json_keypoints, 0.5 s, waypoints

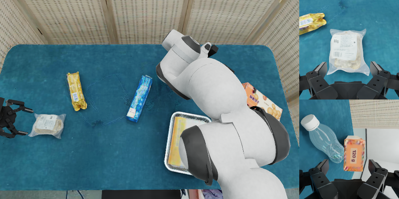R 616 -326 118, -38 -83 -40, -14 -38 91, 78. L 416 498 75, 1 -57 -82, -100 -2 0, 84. Camera 225 -7 880, 37 1 -93, 5 -100 1
{"right": {"points": [661.5, -226.2, 167.0, 622.6, -307.4, 73.7, 608.7, -344.6, 163.3]}, "left": {"points": [415.0, 565.8, 174.2, 363.8, 497.0, 75.5, 468.2, 498.6, 75.3]}}

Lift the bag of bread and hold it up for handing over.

{"right": {"points": [658.4, -231.4, 180.6, 620.0, -314.8, 89.2, 605.0, -349.5, 179.3]}, "left": {"points": [412.9, 565.6, 179.2, 361.1, 496.4, 80.9, 465.7, 497.4, 80.7]}}
